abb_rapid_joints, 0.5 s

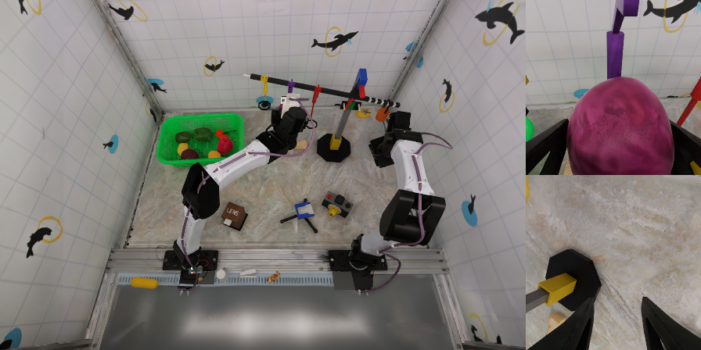R joints -14 87 74 -53 0 60, 347 -392 167, 41 -11 -91, -89 -29 -36, 37. L joints -50 119 107 -9 -42 -14, 468 -65 292, 96 -8 -25, -8 -100 1, 72. Camera -177 1 945, 50 4 -87, 1 -100 -4
T_ROB_R: MoveAbsJ [-13.8,86.6,74.2,-52.9,-0.2,60.3], vmax, fine, tool0;
T_ROB_R: g_MoveTo 36.6;
T_ROB_L: MoveAbsJ [-50.2,119.1,107.3,-8.6,-42.3,-14.3], vmax, fine, tool0;
T_ROB_L: g_MoveTo 72.3;

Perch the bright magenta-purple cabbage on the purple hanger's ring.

T_ROB_R: g_MoveTo 35.9;
T_ROB_L: MoveAbsJ [-50.0,119.6,106.5,-7.4,-42.2,-14.2], vmax, fine, tool0;
T_ROB_L: g_MoveTo 67.4;
